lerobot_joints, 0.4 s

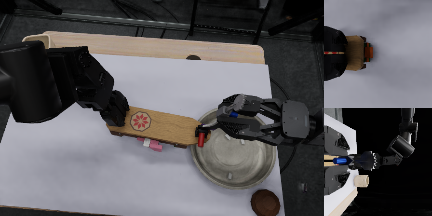R joints -94 -75 126 -111 -73 -32 41, 382 -96 244, 11 99 -5, 99 -12 -2, 18. L joints -106 55 -109 -119 -139 -45 50, 411 146 122, -4 -31 -95, 99 -13 0, 4. Camera 155 21 759, 41 3 -91, 7 -100 0
{"right_j1.pos": -94.4, "right_j2.pos": -74.6, "right_j3.pos": 126.4, "right_j4.pos": -111.3, "right_j5.pos": -73.0, "right_j6.pos": -32.0, "right_j7.pos": 40.6, "right_grip.pos": 22, "left_j1.pos": -105.6, "left_j2.pos": 54.6, "left_j3.pos": -109.2, "left_j4.pos": -118.6, "left_j5.pos": -139.4, "left_j6.pos": -45.4, "left_j7.pos": 50.3, "left_grip.pos": 5}

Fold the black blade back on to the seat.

{"right_j1.pos": -109.0, "right_j2.pos": -70.2, "right_j3.pos": 122.3, "right_j4.pos": -123.3, "right_j5.pos": -73.0, "right_j6.pos": -1.1, "right_j7.pos": 28.6, "right_grip.pos": 16, "left_j1.pos": -105.4, "left_j2.pos": 54.5, "left_j3.pos": -109.4, "left_j4.pos": -118.5, "left_j5.pos": -139.5, "left_j6.pos": -45.6, "left_j7.pos": 50.2, "left_grip.pos": 6}
